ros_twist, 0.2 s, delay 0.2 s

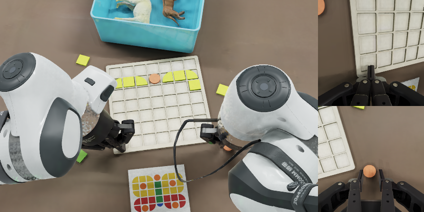R 350 -122 25, 19 -2 -98, -6 -100 1, 31. L 330 104 19, 7 -36 -93, 16 -92 37, 0. Camera -2 1 860, 46 3 -89, 7 -100 0

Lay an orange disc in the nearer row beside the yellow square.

right_twist: {linear: {x: 0.002, y: 0.001, z: -0.014}, angular: {x: 0.00, y: 0.00, z: 0.00}}
right_gripper: {position: 0.031}
left_twist: {linear: {x: 0.000, y: 0.000, z: 0.000}, angular: {x: 0.00, y: 0.00, z: 0.00}}
left_gripper: {position: 0.000}
